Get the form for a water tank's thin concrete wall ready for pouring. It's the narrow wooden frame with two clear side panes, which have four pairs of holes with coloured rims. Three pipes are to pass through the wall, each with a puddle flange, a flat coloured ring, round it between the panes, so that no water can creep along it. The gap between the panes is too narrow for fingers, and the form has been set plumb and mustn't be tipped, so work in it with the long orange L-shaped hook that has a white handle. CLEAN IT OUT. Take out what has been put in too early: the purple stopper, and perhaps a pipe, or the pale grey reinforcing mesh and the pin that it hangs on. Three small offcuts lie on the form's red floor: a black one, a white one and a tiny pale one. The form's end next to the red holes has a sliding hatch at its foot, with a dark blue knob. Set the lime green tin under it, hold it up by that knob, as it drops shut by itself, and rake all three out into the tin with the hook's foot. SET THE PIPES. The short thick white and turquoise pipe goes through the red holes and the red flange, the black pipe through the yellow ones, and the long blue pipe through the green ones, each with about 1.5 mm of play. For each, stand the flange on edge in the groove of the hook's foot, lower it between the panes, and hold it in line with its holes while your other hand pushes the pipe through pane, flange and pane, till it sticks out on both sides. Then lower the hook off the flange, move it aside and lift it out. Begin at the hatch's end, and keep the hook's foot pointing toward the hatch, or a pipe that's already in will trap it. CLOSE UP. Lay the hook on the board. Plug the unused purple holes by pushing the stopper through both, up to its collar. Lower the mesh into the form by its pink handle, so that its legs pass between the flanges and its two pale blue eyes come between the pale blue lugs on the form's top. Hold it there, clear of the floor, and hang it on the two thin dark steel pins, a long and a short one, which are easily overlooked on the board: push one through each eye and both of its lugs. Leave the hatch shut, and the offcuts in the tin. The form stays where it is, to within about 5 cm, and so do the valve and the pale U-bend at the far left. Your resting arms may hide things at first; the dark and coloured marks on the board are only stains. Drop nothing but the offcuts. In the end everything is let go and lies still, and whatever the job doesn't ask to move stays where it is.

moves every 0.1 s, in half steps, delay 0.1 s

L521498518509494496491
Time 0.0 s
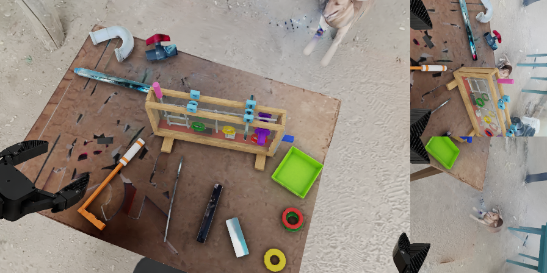C567 R599660272510558581599500488105e549647161 L435662306548560564581497442106e394619184

L543498533519486492491
L560498537524484488482e512508497
L562500537524484486486e499504504
L561506531520486487481
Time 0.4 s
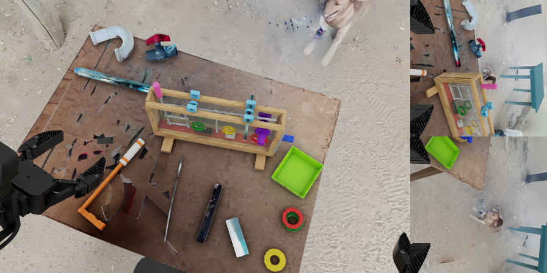C567 R599660272510558581599500488105e549647161 L442660314543547577587502450093e397621183

L559506534520486487487
L562500537522486487483e504536528
L560500537522484489488e496538538
L562502537522486489483
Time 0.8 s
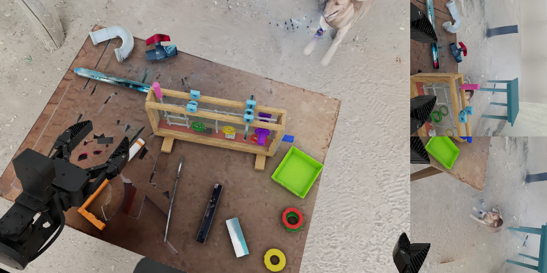C567 R599660272510558581599500488105e549647161 L452660321536531588592502461074e399627187

L564502536524486488487
L557502534522486489482e518550549
L550502529516488490487e501540555
L541500525513494493492
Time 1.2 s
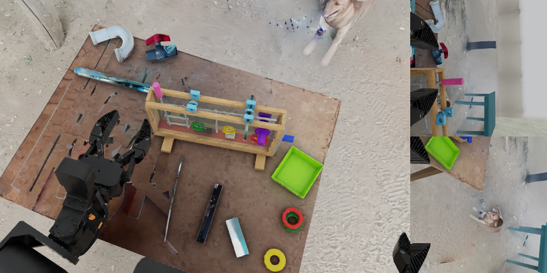C567 R599660272510558581599500488105e549647161 L462660329527514595596501472055e403636194

L526498515509498496500
L517500512507496496490e488514536
L517500512507494496490e479514544
L523500511507496496492
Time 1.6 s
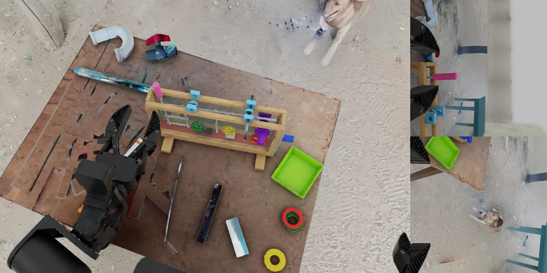C567 R599660272510558581599500488105e549647161 L467660332524507597597500476046e403640201

L519500510505498497500
L512500509504498499500e489508531
L510498508504496499500e482506537
L513498505506498499500
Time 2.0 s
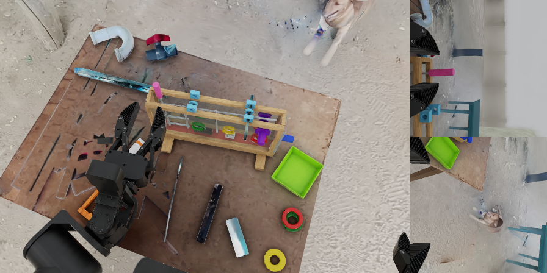C567 R599660272510558581599500488105e549647161 L469660334521503598598499479041e402643207

L513500505
L510500508504498499500
L505498505e491504523
Le486500520
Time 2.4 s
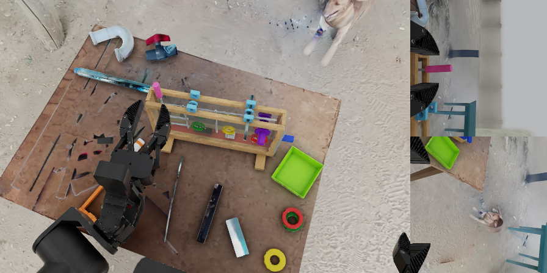C567 R599660272510558581599500488105e549647161 L471660335520500598598499480041e402644210

hold
hold
hold
hold
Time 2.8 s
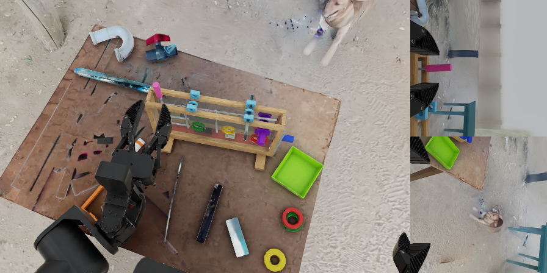C567 R599660272510558581599500488105e549647161 L472660335520500598598499480041e401644213

hold
L502502518499500496491
L505504530500500492491
L505500532500498492493
L504502526499498494500
L503502520e494504528
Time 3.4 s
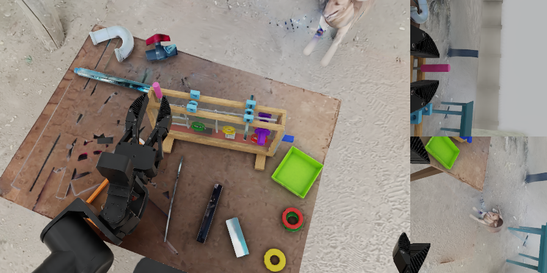C567 R599660272510558581599500488105e549647161 L473660340519499598598494481033e403646216

L502502516500500498500e488502529
L505498513
L505500511
L503502512
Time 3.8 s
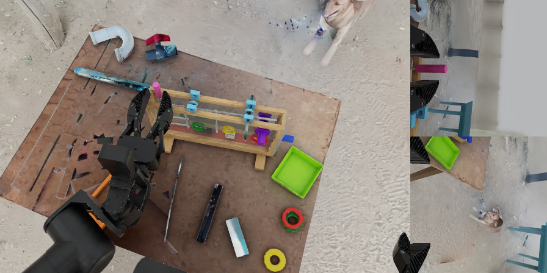C567 R599660272510558581599500488105e549647161 L473660343519499598598493481033e402647220

L502502510
L502500510
L501500506e495500513
Le494498510
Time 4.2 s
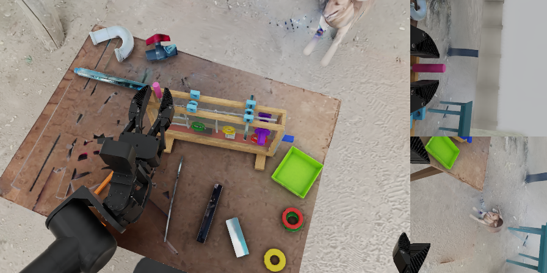C567 R599660272510558581599500488105e549647161 L473660345519499598598493481033e403648221

L502502500500500500468
L500502500500500498468
L500500500500500498476
L500500500500500500488
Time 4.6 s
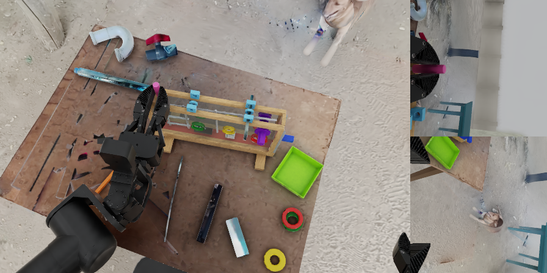C567 R599660272510558581599500488105e549647161 L473660345519499598598492481013e402648222

L500500500500500500488
L500500500500500500488
hold
hold
L500498500
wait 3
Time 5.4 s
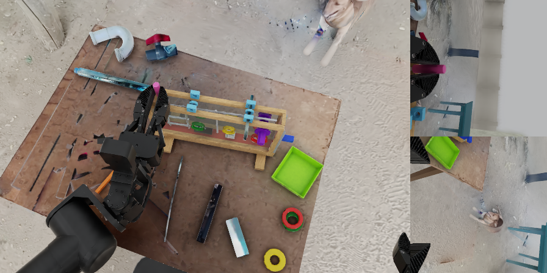C567 R599660272510558581599500488105e549648161 L473660345519499598598492481013e402648222

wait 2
R497498507e500500502
R487494524504496499500e505502505
R472486550509490496500e509504510
R457478572515486494500e514504515
R441470592519484495500e520506522
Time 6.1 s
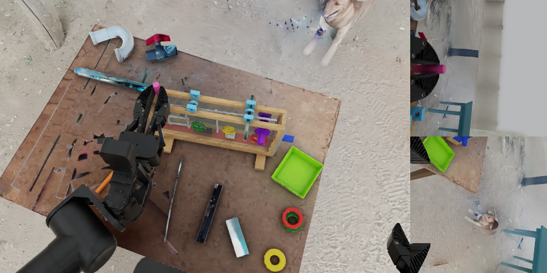C567 R596658278508554583600499491105e550648162 L473660345519499598598492481013e402648222

R425462604524482497500e525508527
R407452612527480500500e528508532
R392444609530480503500e529506536
R381436606530482507500e531506538
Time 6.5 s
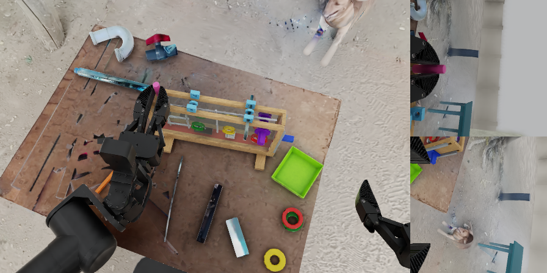C567 R580649299499539592600498503105e555649167 L473660345519499598598492481013e402648222

R372438595529484512500e533504537
R369438582528488516500e534502539
R370448567523490521500e533500537
R374460552517492527500e534498539
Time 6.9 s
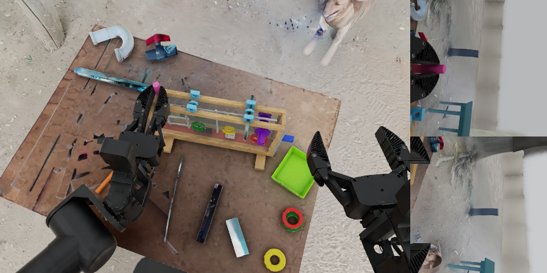C567 R556636317488518598599506511105e561650174 L473660345519499598598492481013e402648222

R387476536509496529500e533496537
R401496525501500531500e532494534
R413518514495502530500e532492532
R427540505486506530500e532492530
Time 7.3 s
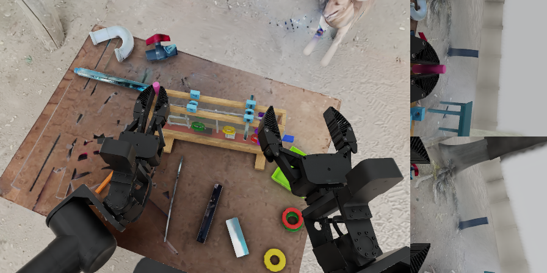C567 R536632324486509599596527511105e567649181 L473660345519499598598492481013e402648222

R440560498480508527500e529490526
R453572490474508522500e526490525
R463582482472508519500e525490521
R474582477473510515500e523490517
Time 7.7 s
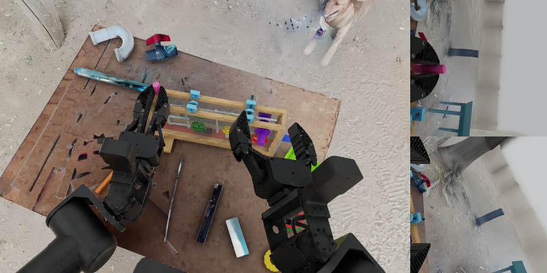C567 R526644323490522597589546499105e572647186 L473660345519499598598492481013e402648222

R482580475474510510500e518492514
R488570476477508507500e515492511
R494552481482506504500e512494507
R497532486488502503500e507496504
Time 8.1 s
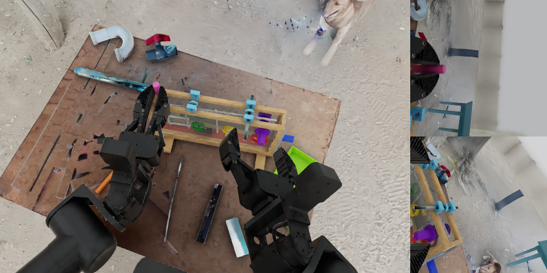C567 R523658318495538592585551484105e576646189 L473660345519499598598492481013e402648222

R499512494e504498501
R504504499
hold
hold
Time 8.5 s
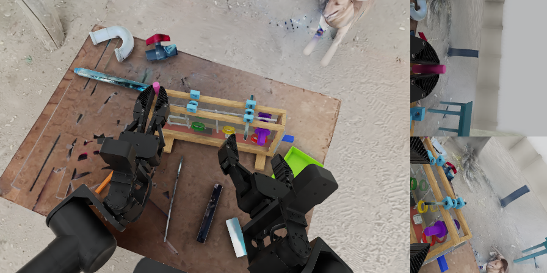C567 R522661317494541591584551482105e576645189 L473660345519499598598492481013e402648222

hold
R502504510500502498477
R502506518500502498477
R497506521500500500460
R496508519500500500468
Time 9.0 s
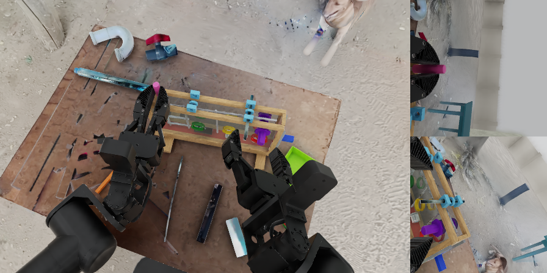C567 R523662319496541591584551481087e576646190 L473660345519499598598492481013e402648222

R496508519500500500460
R494508520502498500471
R494508520502498500462
R496508517500500500474
